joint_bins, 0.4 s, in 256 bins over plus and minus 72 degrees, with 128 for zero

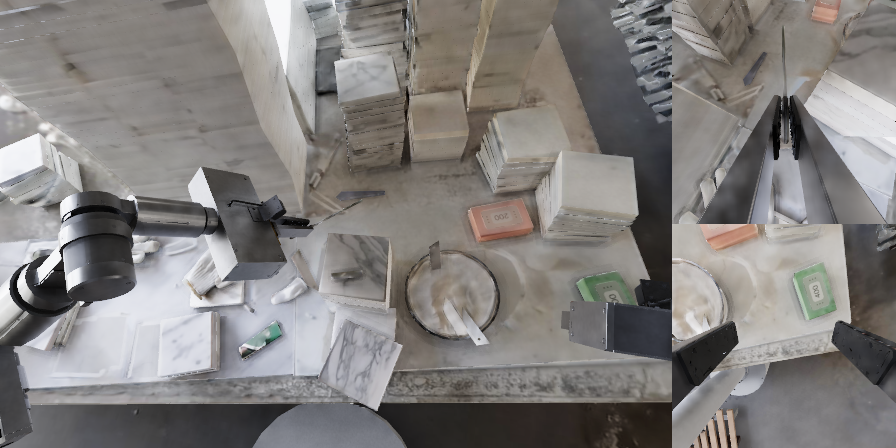R joints 120 -71 -82 -115 22 131 2, 392 -428 142, 26 1 -97, -2 -100 -1, 94. L joints -108 -95 147 -104 -8 81 -7, 502 16 118, 36 -49 -79, -82 -57 -2, 7. Camera 248 -172 696, 41 20 -89, 16 -98 -15

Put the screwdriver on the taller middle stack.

128 128 128 128 128 128 128 255 115 123 129 131 100 138 149 0
